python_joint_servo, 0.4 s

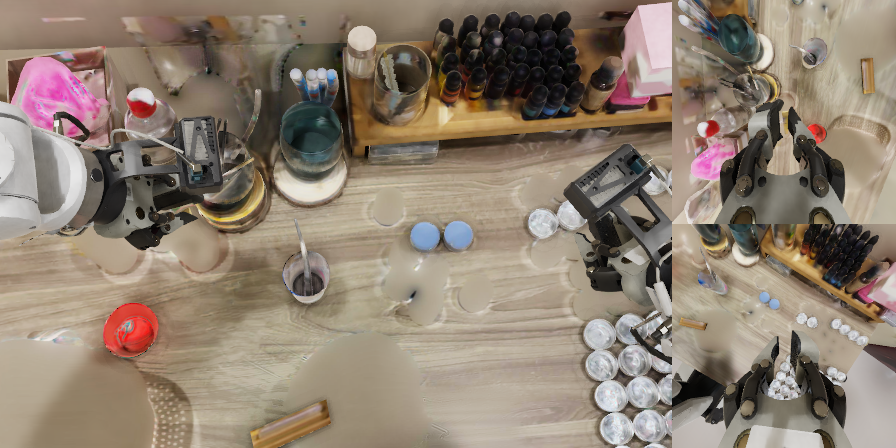R joints -12 -6 6 -120 -10 3 39, 428 -265 232, 53 37 -76, 57 -82 0, 15. L joints 3 -41 3 -88 26 -39 -37, 477 147 199, 15 -49 -86, -99 -14 -9, 5. Camera 188 -6 1032, 31 -1 -95, -3 -100 0
right.servo_j([-0.206, -0.098, 0.103, -2.101, -0.169, 0.052, 0.680])
right.gripper.move(0.015)
left.servo_j([0.054, -0.713, 0.045, -1.538, 0.446, -0.687, -0.645])
left.gripper.move(0.005)

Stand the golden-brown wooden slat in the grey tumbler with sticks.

right.gripper.move(0.014)
left.servo_j([0.148, -0.773, -0.035, -1.306, 0.551, -0.776, -0.285])
left.gripper.move(0.000)
